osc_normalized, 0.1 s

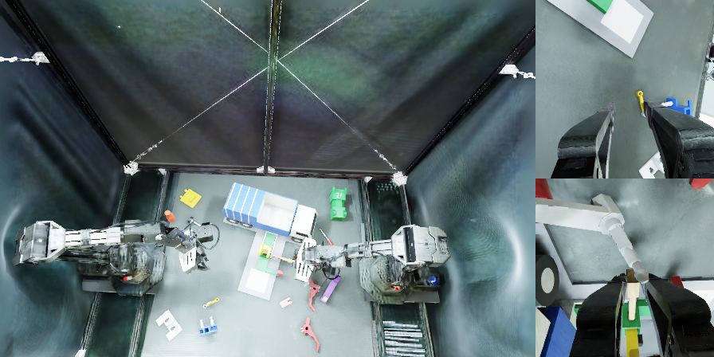R 36 -120 43, 7 26 -96, -97 25 0, 11. L -5 191 159, -22 -56 -80, -87 -25 42, 28. Camera -218 11 1257, 44 -2 -90, 3 -100 3

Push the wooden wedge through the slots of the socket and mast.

[0.001, -0.001, 0.002, 0.000, 0.000, 0.000, 1.00, 0.000, 0.000, 0.000, 0.000, 0.000, 0.000, 0.09]
